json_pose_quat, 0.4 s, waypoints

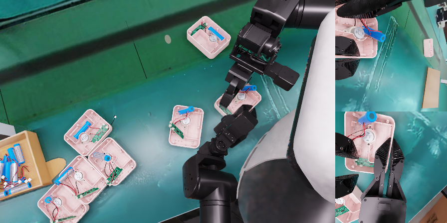R 173 -137 70, -14 40 -91, 2 92 40, 30. L 97 -177 35, -15 -84 -53, -98 18 -1, 2. Camera 207 125 943, 11 -15 -98, -80 -60 0
{"right": {"position": [0.173, -0.137, 0.070], "rotation": [0.073, 0.003, -0.976, -0.204], "gripper": 0.030}, "left": {"position": [0.097, -0.177, 0.035], "rotation": [0.370, 0.561, -0.671, 0.313], "gripper": 0.002}}

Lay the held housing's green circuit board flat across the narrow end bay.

{"right": {"position": [0.174, -0.141, 0.112], "rotation": [0.068, 0.004, -0.977, -0.203], "gripper": 0.032}, "left": {"position": [0.097, -0.178, 0.035], "rotation": [0.369, 0.561, -0.671, 0.313], "gripper": 0.000}}
